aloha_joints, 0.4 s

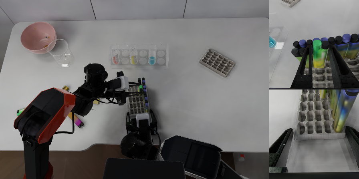R joints 69 127 -42 -51 -55 32, 277 10 14, 92 14 -36, 14 -99 -2, 77. L joints -26 122 -51 -46 -49 32, 350 14 82, 17 -94 -29, -97 -12 -19, 22. Camera 8 -15 868, 40 5 -92, 3 -100 -4
[-0.462, 2.126, -0.892, -0.801, -0.853, 0.564, 0.23, 1.207, 2.223, -0.739, -0.890, -0.960, 0.566, 0.82]

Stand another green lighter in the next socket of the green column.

[-0.464, 2.146, -0.884, -0.827, -0.853, 0.569, 0.00, 1.207, 2.223, -0.739, -0.890, -0.960, 0.566, 0.69]
